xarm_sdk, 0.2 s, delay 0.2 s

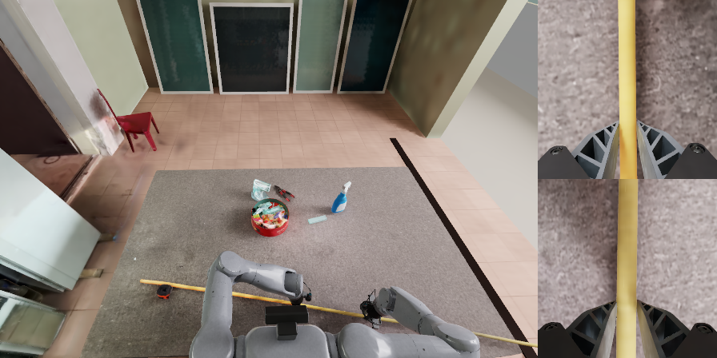R 206 -425 28, 4 19 -98, 98 -19 0, 15. L 269 -111 24, -4 -22 -97, -98 20 0, 14. Camera -112 58 1326, 69 -3 -72, -3 -100 1
right.set_servo_cartesian([205.7, -425.4, 28.0, -179.9, -11.4, 79.2])
right.set_gripper_position(150)
left.set_servo_cartesian([269.0, -110.8, 23.7, -179.9, -12.9, -101.4])
left.set_gripper_position(142)

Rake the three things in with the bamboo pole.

right.set_servo_cartesian([202.5, -425.4, 32.5, -180.5, -11.8, 77.7])
right.set_gripper_position(0)
left.set_servo_cartesian([271.9, -111.6, 30.4, -179.9, -12.5, -103.0])
left.set_gripper_position(0)
